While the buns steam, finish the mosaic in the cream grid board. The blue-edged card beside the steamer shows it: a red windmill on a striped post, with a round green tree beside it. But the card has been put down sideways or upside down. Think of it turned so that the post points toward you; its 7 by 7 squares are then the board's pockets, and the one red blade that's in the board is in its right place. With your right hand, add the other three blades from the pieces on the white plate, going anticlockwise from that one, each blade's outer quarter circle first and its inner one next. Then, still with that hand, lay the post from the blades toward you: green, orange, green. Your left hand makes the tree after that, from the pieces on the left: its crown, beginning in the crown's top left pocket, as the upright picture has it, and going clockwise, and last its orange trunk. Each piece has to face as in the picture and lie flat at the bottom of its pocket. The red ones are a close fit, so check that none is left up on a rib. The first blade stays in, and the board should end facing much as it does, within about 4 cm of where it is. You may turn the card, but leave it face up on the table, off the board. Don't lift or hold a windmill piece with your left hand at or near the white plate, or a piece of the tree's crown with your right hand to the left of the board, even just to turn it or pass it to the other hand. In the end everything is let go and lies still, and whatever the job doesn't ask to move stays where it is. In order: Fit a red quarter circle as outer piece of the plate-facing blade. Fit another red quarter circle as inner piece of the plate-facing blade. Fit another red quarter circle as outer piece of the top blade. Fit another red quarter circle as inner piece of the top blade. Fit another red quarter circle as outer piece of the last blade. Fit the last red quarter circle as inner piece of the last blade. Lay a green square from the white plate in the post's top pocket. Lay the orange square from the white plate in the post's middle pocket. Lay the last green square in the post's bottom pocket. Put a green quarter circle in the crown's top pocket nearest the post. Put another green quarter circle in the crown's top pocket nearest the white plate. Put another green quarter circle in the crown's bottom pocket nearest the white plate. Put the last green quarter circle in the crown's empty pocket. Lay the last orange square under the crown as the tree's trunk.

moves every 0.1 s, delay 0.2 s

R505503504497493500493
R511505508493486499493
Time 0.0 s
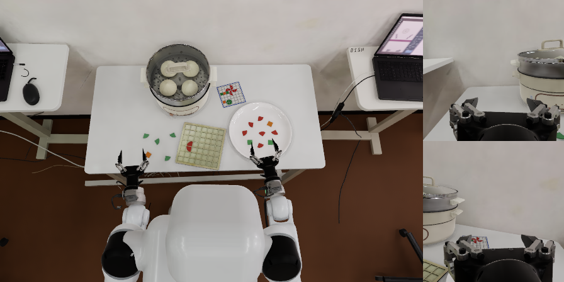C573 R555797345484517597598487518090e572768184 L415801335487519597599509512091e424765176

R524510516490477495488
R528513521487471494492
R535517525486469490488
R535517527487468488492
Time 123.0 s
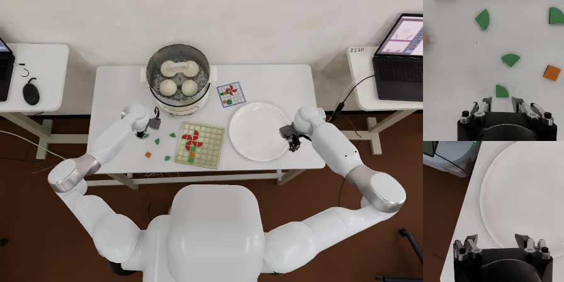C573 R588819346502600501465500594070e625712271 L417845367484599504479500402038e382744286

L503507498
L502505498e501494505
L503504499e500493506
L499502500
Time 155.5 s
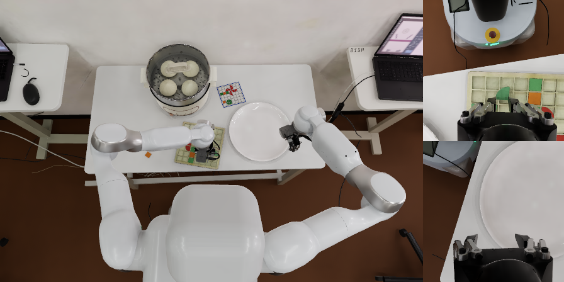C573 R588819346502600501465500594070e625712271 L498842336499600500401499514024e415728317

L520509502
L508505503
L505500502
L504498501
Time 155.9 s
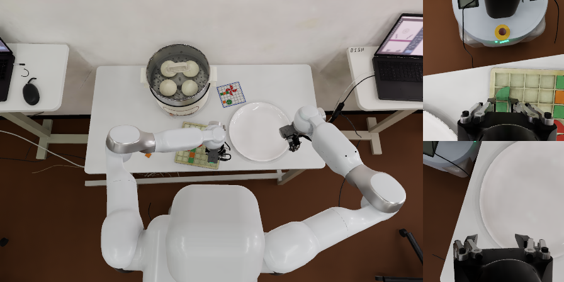C573 R588819346502600501465500594070e625712271 L508845337500600501401500513024e424734318

L504498501
L503498501
L501499501
hold
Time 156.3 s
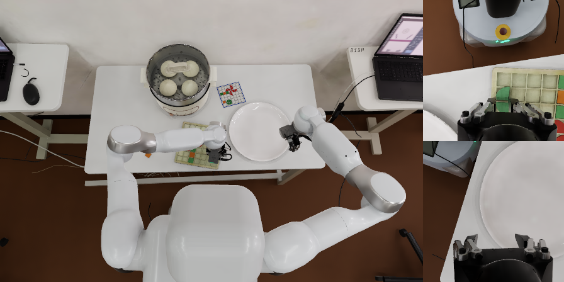C573 R588819346502600501465500594070e625712271 L509845337500600501401500513024e425735318

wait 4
L500502501
L500504501
L500503500
L499502498
L499502498500500500514
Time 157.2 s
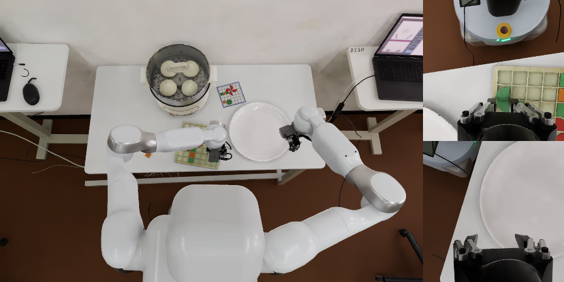C573 R588819346502600501465500594070e625712271 L509845338500600501401500513024e425735318

L499502498500500500514
L499502498499500500511
L499502498
L499501500
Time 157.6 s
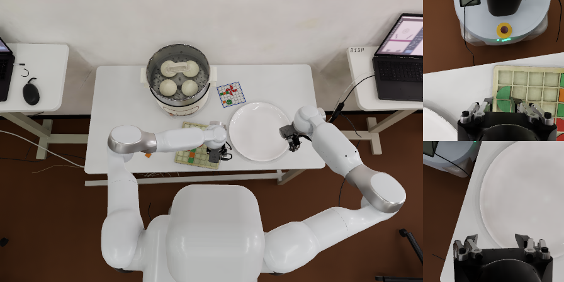C573 R588819346502600501465500594070e625712271 L509846337500600501401500513036e425735318

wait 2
L496500501
L492501501
L491500501
L493499500e492506496
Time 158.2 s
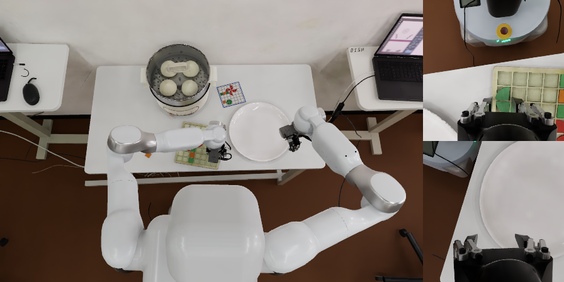C573 R588819346502600501465500594070e625712271 L508846337500600500401500512037e424735318

L499498499e496507496
L503498496
L503498490
L501499484
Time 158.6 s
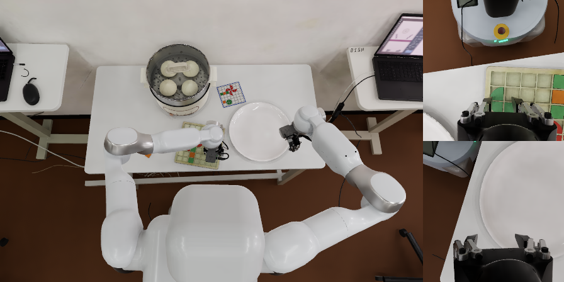C573 R588819346502600501465500594070e625712271 L506846337500600500401500512037e422736316

L492500483
L484501487
L487501497
L496500504
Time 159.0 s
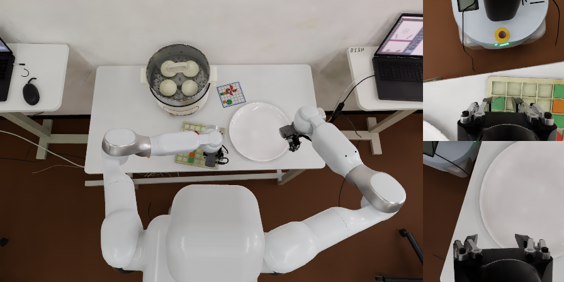C573 R588819346502600501465500594070e625712271 L505846333501600501401500512037e420737316

L500499508
L501499510
L502496507
L502494504
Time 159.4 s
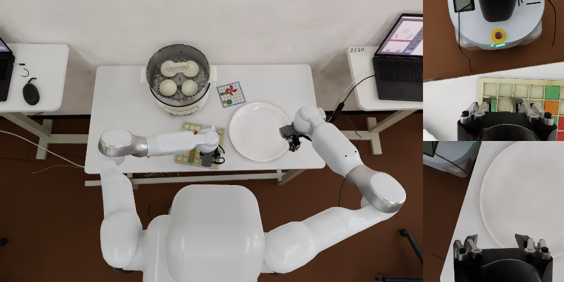C573 R588819346502600501465500594070e625712271 L502847333500600500401500513037e417736315

L507495503501500500479
L511497503501500500479
L514498503500500500485e511506501
L509499502e507506500
